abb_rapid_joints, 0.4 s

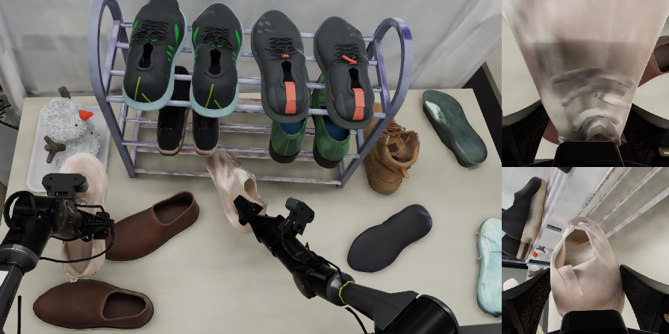R joints 34 88 -26 9 -33 56, 324 -89 151, 79 45 -42, -11 -57 -81, 86. L joints -5 85 -55 1 56 -3, 286 277 161, 20 0 -98, -2 -100 -1, 84. Camera -3 6 1046, 43 -10 -90, -5 -99 9
T_ROB_R: MoveAbsJ [33.6,88.5,-26.0,9.5,-33.3,56.1], vmax, fine, tool0;
T_ROB_R: g_MoveTo 86.2;
T_ROB_L: MoveAbsJ [-5.1,84.5,-55.3,0.7,56.3,-3.0], vmax, fine, tool0;
T_ROB_L: g_MoveTo 84.3;

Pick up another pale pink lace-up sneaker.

T_ROB_R: MoveAbsJ [23.0,96.0,-18.5,1.6,-54.9,60.5], vmax, fine, tool0;
T_ROB_R: g_MoveTo 45.5;
T_ROB_L: MoveAbsJ [-10.8,79.6,-54.4,-6.2,47.6,-20.0], vmax, fine, tool0;
T_ROB_L: g_MoveTo 42.9;
